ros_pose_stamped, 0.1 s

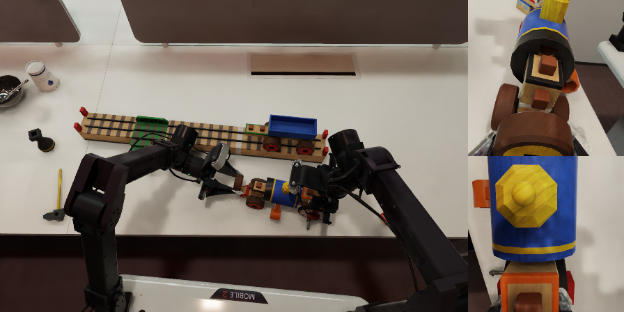R 290 -173 115, 5 27 -96, 99 -16 0, 31. L 324 30 69, -21 -94 -27, -96 14 26, 51. Camera 15 5 878, 43 4 -90, 8 -100 0
right_pose: {position: {x: 0.2903, y: -0.1732, z: 0.1145}, orientation: {x: -0.753, y: -0.643, z: -0.109, w: 0.090}}
right_gripper: {position: 0.0310}
left_pose: {position: {x: 0.3240, y: 0.0298, z: 0.0691}, orientation: {x: 0.578, y: -0.549, z: 0.311, w: 0.517}}
left_gripper: {position: 0.0514}

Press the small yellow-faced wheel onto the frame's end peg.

right_pose: {position: {x: 0.2902, y: -0.1732, z: 0.1145}, orientation: {x: -0.753, y: -0.643, z: -0.108, w: 0.090}}
right_gripper: {position: 0.0000}
left_pose: {position: {x: 0.3215, y: 0.0221, z: 0.0743}, orientation: {x: 0.571, y: -0.545, z: 0.317, w: 0.526}}
left_gripper: {position: 0.0107}
